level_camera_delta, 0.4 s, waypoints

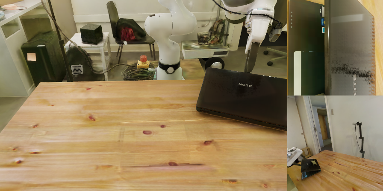R 369 378 685, -22 79 -57, -31 -61 -73, 80. Camera 500, -2 57 82, 100 3 0

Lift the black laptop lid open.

R485470480504499501500
